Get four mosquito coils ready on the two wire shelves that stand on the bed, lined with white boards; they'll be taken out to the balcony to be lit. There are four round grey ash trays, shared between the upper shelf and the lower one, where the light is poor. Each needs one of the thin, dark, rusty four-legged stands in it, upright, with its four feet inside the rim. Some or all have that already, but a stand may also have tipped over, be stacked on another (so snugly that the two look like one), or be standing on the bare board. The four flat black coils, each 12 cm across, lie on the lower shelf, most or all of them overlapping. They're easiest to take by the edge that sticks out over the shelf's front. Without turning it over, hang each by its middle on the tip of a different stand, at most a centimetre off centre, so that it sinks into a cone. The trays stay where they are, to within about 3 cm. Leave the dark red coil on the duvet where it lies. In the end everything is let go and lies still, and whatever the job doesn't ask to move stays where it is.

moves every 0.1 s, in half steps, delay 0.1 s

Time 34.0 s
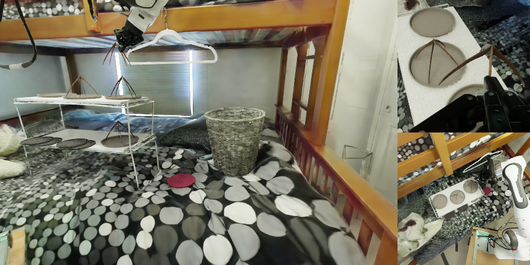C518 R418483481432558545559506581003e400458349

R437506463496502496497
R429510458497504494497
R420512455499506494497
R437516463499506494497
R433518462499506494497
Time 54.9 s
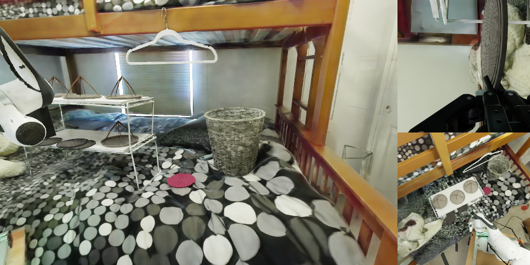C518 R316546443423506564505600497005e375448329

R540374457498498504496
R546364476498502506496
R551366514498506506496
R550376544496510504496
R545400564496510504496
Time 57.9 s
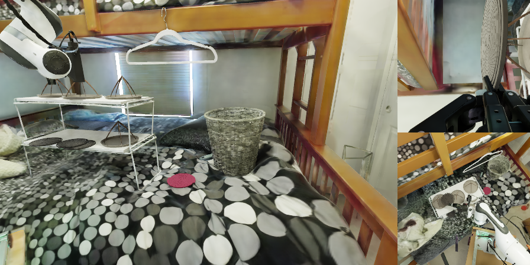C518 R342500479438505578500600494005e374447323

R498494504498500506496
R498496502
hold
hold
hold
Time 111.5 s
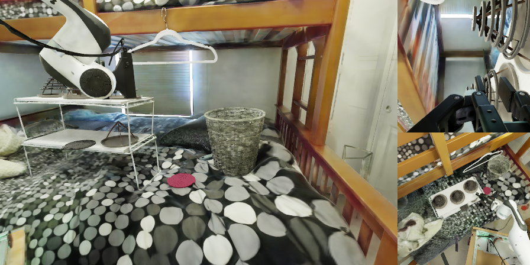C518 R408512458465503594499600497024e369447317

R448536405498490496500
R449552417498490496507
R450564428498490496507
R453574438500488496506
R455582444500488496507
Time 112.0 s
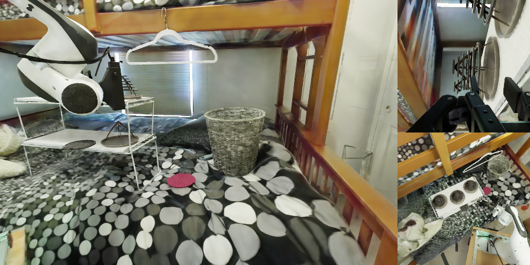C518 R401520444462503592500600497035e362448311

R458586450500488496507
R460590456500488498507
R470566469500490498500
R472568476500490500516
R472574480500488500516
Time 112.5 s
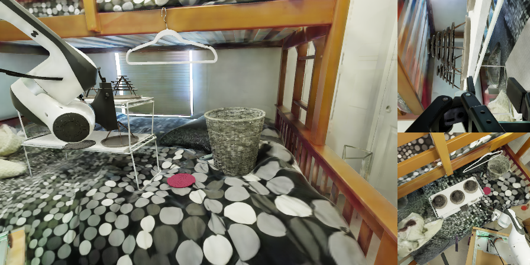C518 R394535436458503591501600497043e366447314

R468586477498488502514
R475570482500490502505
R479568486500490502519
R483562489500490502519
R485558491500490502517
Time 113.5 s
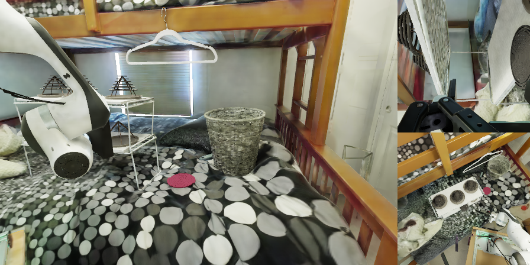C518 R388555432453503588498600495078e384448327

R494522499500492498500
R494524498500492498500
R494524498500492498500
R494520498500492498500
R496516498500492500500
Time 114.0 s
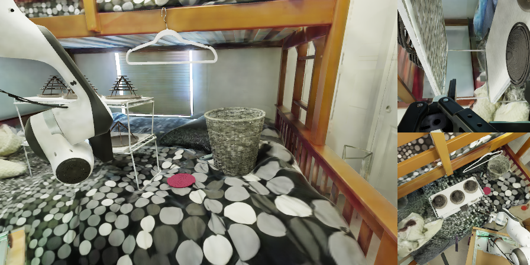C518 R387558432452503588498600496077e388449329

R498510498500494498500
R498506498500494498500
R498504498500494498500
R498504498500494498500
R498504500
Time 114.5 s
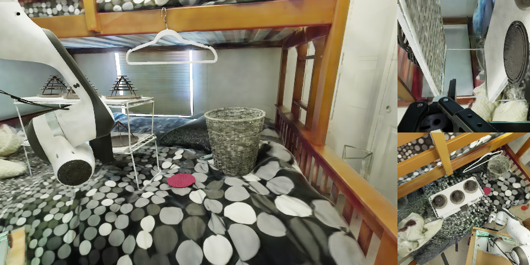C518 R386560432451503587498600495077e390449330

R498504500
hold
hold
hold
hold
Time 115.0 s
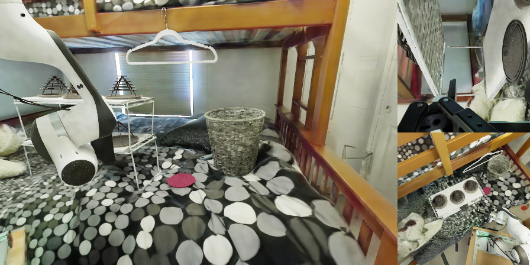C518 R386560432450503587498600495077e392450331

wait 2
R483524507500506500495
R469550513500512500495
R458574519500520500500
R463568513498516500500
R460576519496516500489
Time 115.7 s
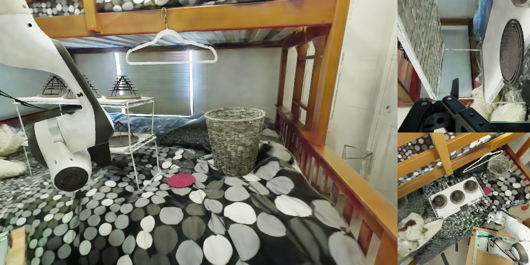C518 R383564433453502588498600497072e395451335

R463576531496518500489
R469566534496516500491
R468554547496512500487
R473542554496508500487
R479532556496506500489
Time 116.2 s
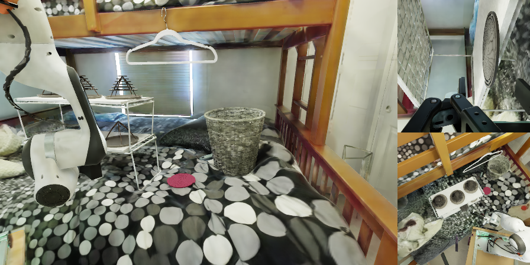C518 R376575437460502592498600497054e404457345

R483524553496504498489
R486520545494504498490
R487518537494504498492
R487516531494504498500
R490516525494504498500
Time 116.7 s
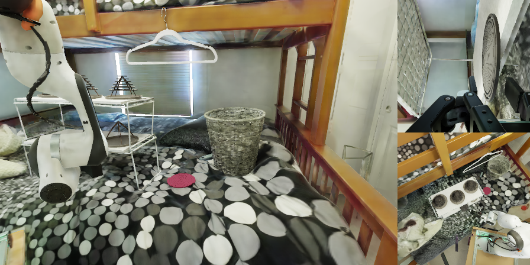C518 R373576446461500592497600499038e406461350

R492516519492504497500
R492514519492504497500
R490514519492504497500
R490512519494502498500
R491514515494502498500
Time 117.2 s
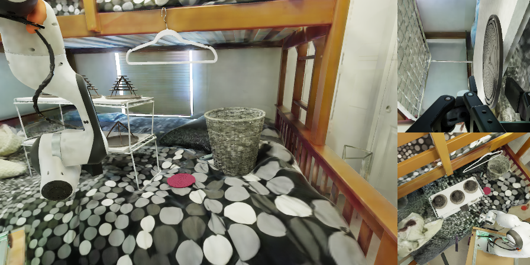C518 R372576448461500592498600499038e406462352

R495514512492502499500
R495516508492504499500
R496514506492504499500
R496512504492504499500
R496512504492504497500
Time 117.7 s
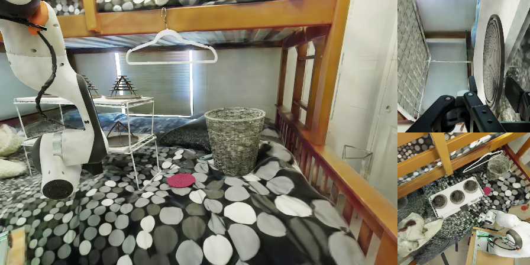C518 R372577450461501592497600498038e406462352

R496508504
R498504502
hold
hold
R504498498
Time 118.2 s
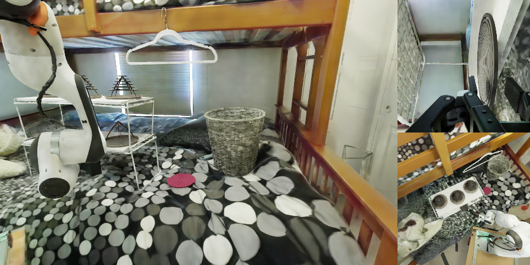C518 R371579450463504593498600495038e406462353

R502496498
R502496498
R502496498
R502496498
hold
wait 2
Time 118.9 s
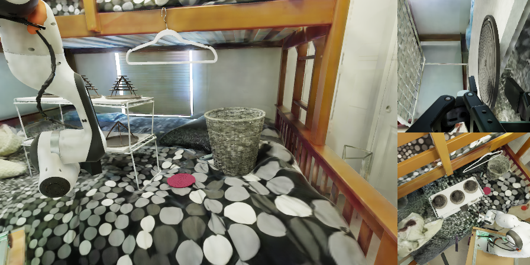C518 R371578450463504593499600496038e406462352

hold
R498502496
R498502496
hold
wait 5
R502498500502500502462
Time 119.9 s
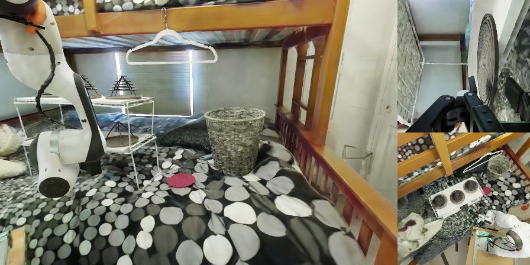C518 R371578450463504593499600495038e405462352

R502498500502500502462
R502498500502500502465
R502498500502500502474
R502498500502500502483
R500498500502500502493
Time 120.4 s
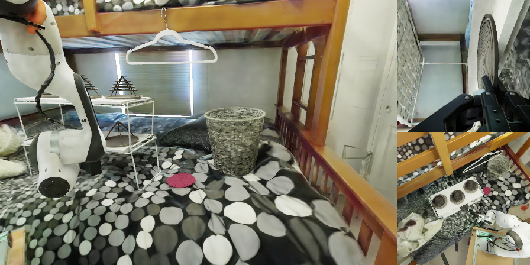C518 R371578450463504593499600495005e405462352

hold
hold
hold
hold
hold
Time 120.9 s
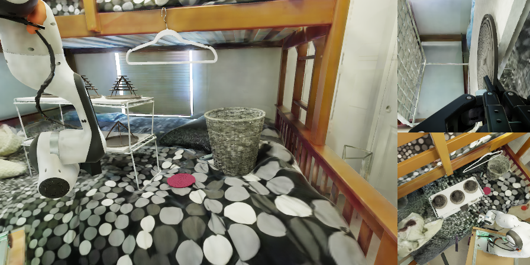C518 R371578450463503593498600496005e405461352

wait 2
R504470494500500500496
R507438485498502498496
R524402472499508494496
R538374459497514492496
R564366451497522490496
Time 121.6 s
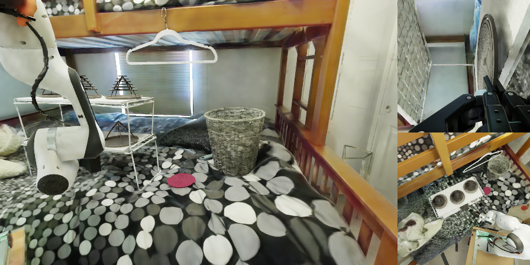C518 R373572450464502593496600497005e400458347

R585370445493530487496
R597394450491530489496
R598418456491530491496
R595436466493528493496
R570460476494522496496
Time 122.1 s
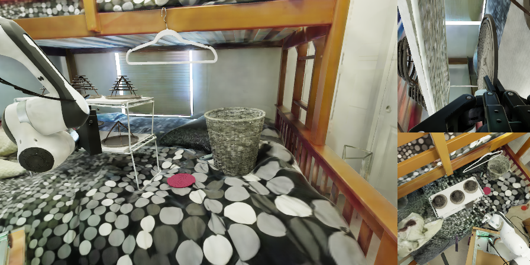C518 R387553444478505598499600495005e376447325

R568476482492518497496
R565488487490516497496
R567492492490516499496
R561492493492512497496
R552492496492510497496
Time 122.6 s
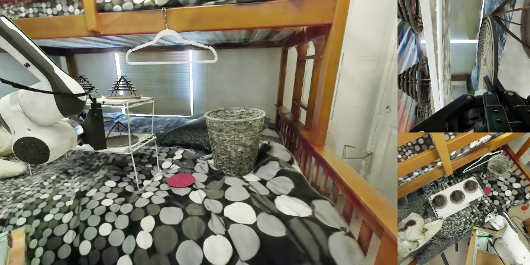C518 R398549442488507599499600492005e369447318

R542492500492508497496
R536492503492506497496
R532492505492504497496e499500488
R532492505492504497496e499500488
R530494505492504497496
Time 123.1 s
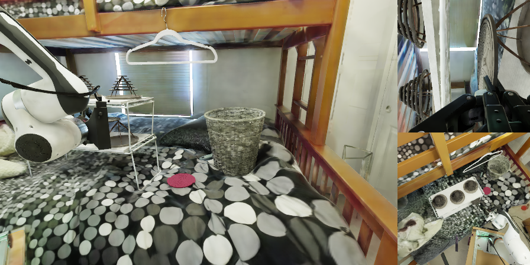C518 R404549441492509599498600491005e369447317

R526494504492504497496
R518496506492502497496
R511496507494502498496
R507496507494502498496
R505496506494502498496
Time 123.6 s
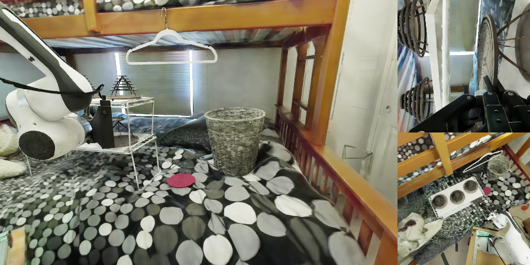C518 R407548441493510599498599490005e370447317

R505496506494502498496
R503496506494502498496
R502494504
R500494502
hold
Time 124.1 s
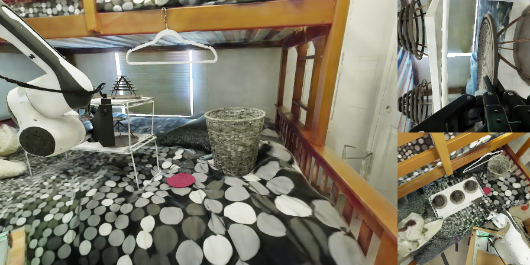C518 R408548442494513599499599487005e369447317

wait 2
R498504500
R498504500
R498504498
R500504498
R502504498
R502504498
R502504498
R502504498
hold
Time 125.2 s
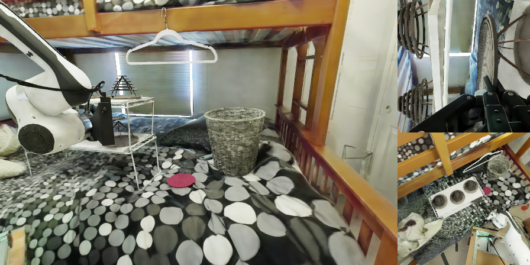C518 R408548441494513599499599487005e369447316

hold
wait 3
R503502530506500501496
R505504561510500501496
R505506581514500499496
R510512597514500499496
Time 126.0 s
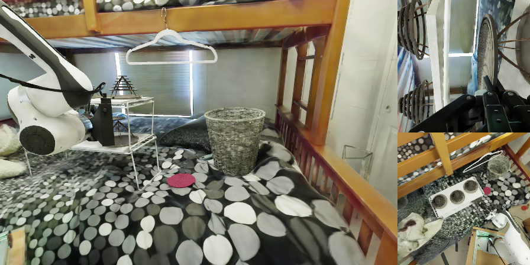C518 R407548444494511599498599489005e371447318

R515518602514500497496
R517518580510500497496
R517520562506500497496
R516520546504502496496
R509520531504500494496
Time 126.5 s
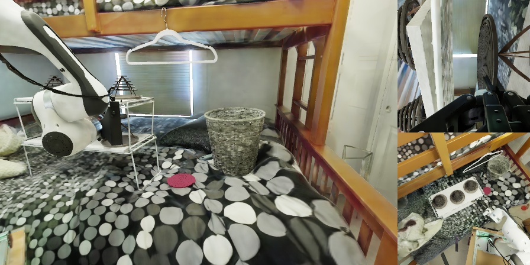C518 R408550456494506600496600494005e383448330

R506522523504500494496
R505532514504500494496
R505536510502500494496
R505532510502500494496
R505528510502500494496
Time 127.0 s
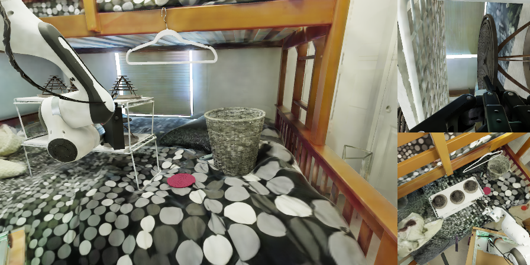C518 R408556458494506600496600494005e389450335

R505524510504500494496
R505522510504500494496
R505522508504500494496
R507520509502500494496
R507520509502500494496
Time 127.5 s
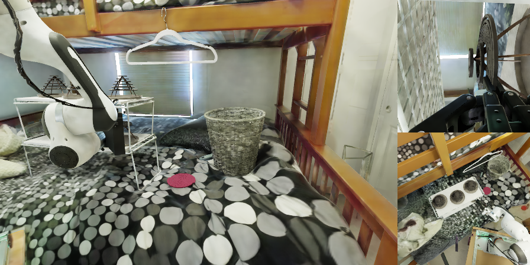C518 R408560458494505600495600495005e393452338

R507520509502500494496
R505514506503500492496
R505510506503500492496
R507506507503500492496
R507502507502500494496
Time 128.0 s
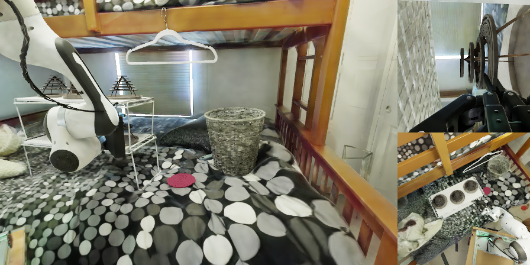C518 R408562458494505600495600494005e396453339

R507502507502500494496
R506502504
R502504504
hold
R496502502
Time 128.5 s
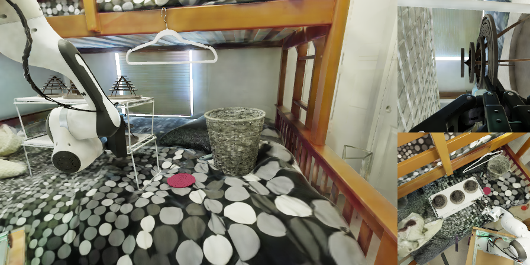C518 R410562459495504600498600495005e397453340

R496500500
R496498500
R496498500
R496498500
R494498499
R496498500
R496498500
hold
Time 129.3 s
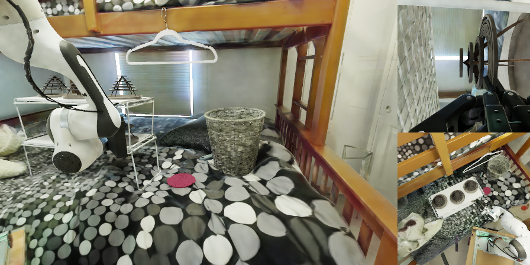C518 R409562459494504600498600496005e397453340

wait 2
R500476500
R500454500
R500442500
R500438500
R498456498
R496472496
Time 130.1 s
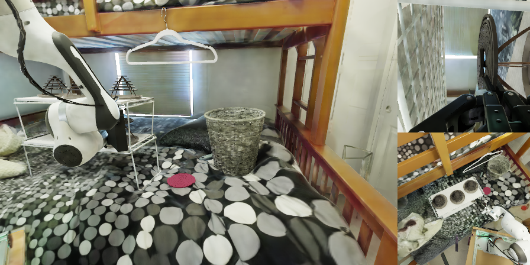C518 R410554461494502600499600498005e393451338

R495494494
R495512494496502504496
R497528492496502504496
R497536492496502504496
R499536494
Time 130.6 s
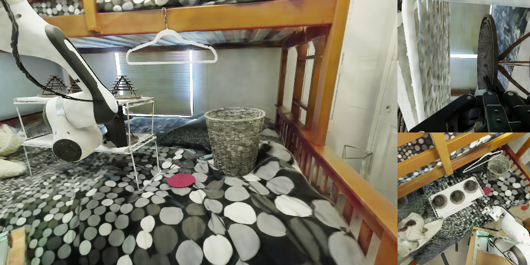C518 R409553461493503600500600497005e391451336

R499536494
R500532496
R502530496
R504528496
R506524499
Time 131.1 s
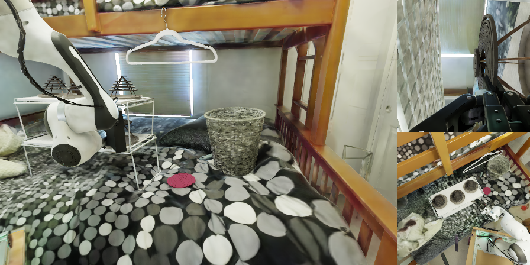C518 R408559460493505600498600495005e394452338

R506522499
R506522499
R506518499
R506514501
R508510501
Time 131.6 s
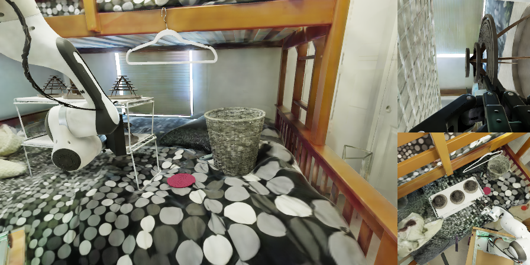C518 R408561460493505600498600495005e395453340

R508508501
R508506501
R508506501
R508506501
R508504501
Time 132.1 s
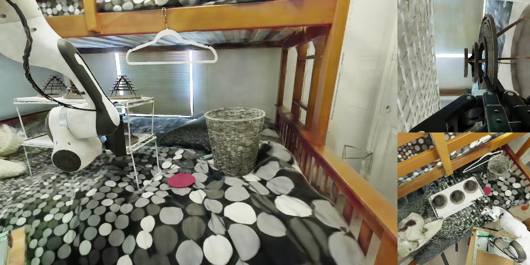C518 R408562460493504600498600496005e396453340

R506504501
hold
hold
R496498502
R496496502
